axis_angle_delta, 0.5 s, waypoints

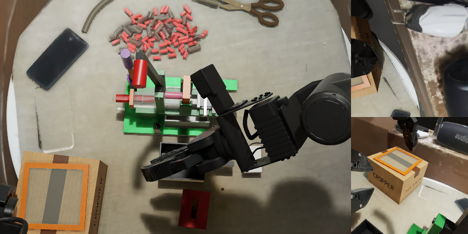R 263 17 172, -4 79 -62, 35 -57 -74, 30. L 276 297 134, 39 11 -92, 82 -50 28, 0. Camera 176 -3 1005, 20 -4 -98, -20 -98 0

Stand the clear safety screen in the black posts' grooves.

right position: -5.9 5.7 -2.4; rotation: 0.68 0.25 -0.69 27.9; gripper: 3.0
